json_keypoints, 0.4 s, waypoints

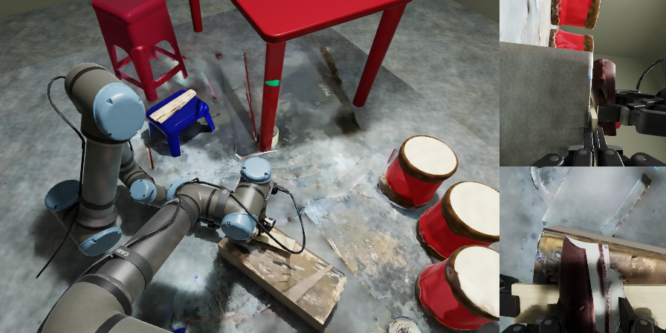R 472 -40 123, -2 -2 -100, 59 -81 0, 51. L 416 27 97, 57 -81 16, 1 20 98, 5. Camera 260 -400 1034, 29 51 -81, 87 -49 0
{"right": {"points": [474.9, -37.6, 242.7, 451.7, -11.4, 122.6, 493.2, -68.8, 122.9]}, "left": {"points": [347.6, 124.3, 78.4, 415.9, 29.8, 109.5, 415.6, 24.8, 84.7]}}

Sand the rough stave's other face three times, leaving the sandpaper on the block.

{"right": {"points": [469.4, -29.6, 242.0, 457.5, -19.1, 122.1, 475.8, -44.5, 122.1]}, "left": {"points": [347.4, 124.2, 78.5, 415.6, 29.1, 107.1, 415.4, 25.2, 87.1]}}
